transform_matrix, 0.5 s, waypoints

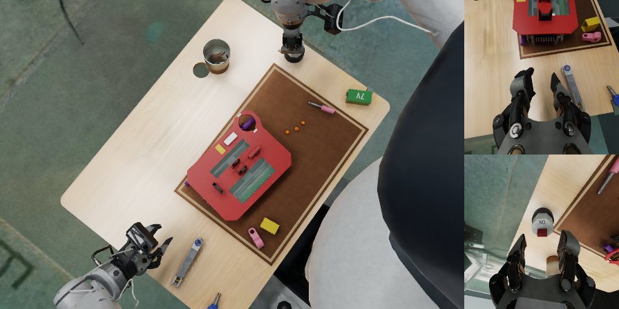R 385 -393 103, -17 -11 -98, -50 86 -1, 65. L 346 232 97, -11 -81 -57, -99 14 0, 30. Camera 224 105 1109, 10 -14 -98, -80 -60 0
right matrix: -0.848 -0.503 -0.166 0.385 -0.492 0.864 -0.108 -0.393 0.198 -0.010 -0.980 0.103; gripper: 0.065
left matrix: -0.080 -0.991 -0.109 0.346 -0.567 0.135 -0.813 0.232 0.820 -0.003 -0.573 0.097; gripper: 0.030

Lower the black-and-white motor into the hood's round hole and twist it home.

right matrix: -0.840 -0.514 -0.174 0.378 -0.504 0.858 -0.099 -0.398 0.200 0.005 -0.980 0.068; gripper: 0.066
left matrix: -0.080 -0.991 -0.109 0.346 -0.567 0.136 -0.813 0.233 0.820 -0.003 -0.573 0.097
